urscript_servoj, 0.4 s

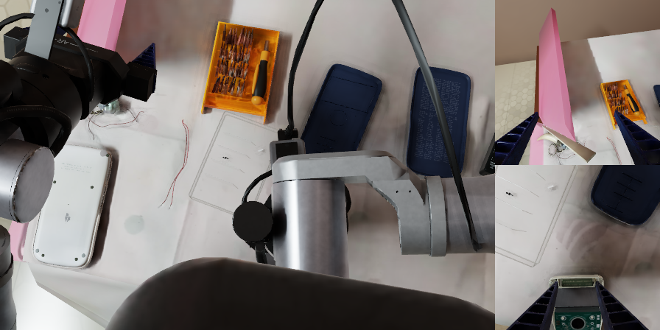R joints -74 -34 86 -113 -53 77 -2, 273 -34 24, 20 4 -98, 24 -97 1, 52. L joints -8 8 8 -137 15 83 93, 441 219 188, 80 -13 -58, -16 -99 0, 103. Camera 127 1 852, 27 4 -96, 16 -99 0
servoj([-1.2924, -0.5985, 1.5068, -1.9758, -0.9333, 1.3506, -0.0396]) # right
rq_move(127) # right
servoj([-0.1404, 0.1482, 0.1340, -2.3881, 0.2632, 1.4422, 1.6270]) # left
rq_move(0) # left

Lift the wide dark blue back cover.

servoj([-1.3444, -0.6400, 1.4152, -2.0714, -1.0183, 1.4400, -0.0298]) # right
rq_move(129) # right
